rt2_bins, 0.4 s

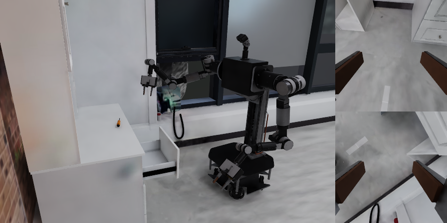R 677 -559 109, 21 11 -97, 72 -69 8, 61. L 637 466 -230, 75 0 -66, 0 -100 0, 74. Base. Head -28 39. Camera 1543 1510 754, -43 -83 -34, -89 46 0

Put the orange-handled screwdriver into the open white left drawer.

0 128 128 128 128 128 128 47 128 128 128 128 128 128 0 144 127 136 128 128
